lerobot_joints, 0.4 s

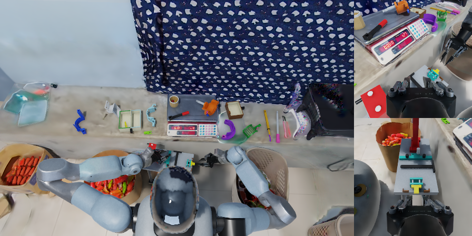R joints -42 39 -4 96 8 -18 -60, 399 -142 -28, 8 63 -77, 99 -12 0, 24. L joints -31 -24 91 -130 -81 17 -21, 403 69 104, 49 -52 -70, -74 -67 -2, 35. Camera -88 -12 1334, 52 2 -85, 4 -100 0
{"right_j1.pos": -42.5, "right_j2.pos": 38.9, "right_j3.pos": -4.2, "right_j4.pos": 96.1, "right_j5.pos": 7.9, "right_j6.pos": -18.0, "right_j7.pos": -59.7, "right_grip.pos": 24, "left_j1.pos": -31.1, "left_j2.pos": -24.4, "left_j3.pos": 90.9, "left_j4.pos": -129.5, "left_j5.pos": -81.4, "left_j6.pos": 17.2, "left_j7.pos": -21.3, "left_grip.pos": 33}

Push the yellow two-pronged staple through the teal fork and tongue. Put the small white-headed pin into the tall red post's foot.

{"right_j1.pos": -42.5, "right_j2.pos": 38.9, "right_j3.pos": -4.2, "right_j4.pos": 96.1, "right_j5.pos": 7.9, "right_j6.pos": -18.0, "right_j7.pos": -59.7, "right_grip.pos": 25, "left_j1.pos": -23.0, "left_j2.pos": -31.0, "left_j3.pos": 86.2, "left_j4.pos": -132.3, "left_j5.pos": -96.3, "left_j6.pos": 11.1, "left_j7.pos": -44.4, "left_grip.pos": 33}
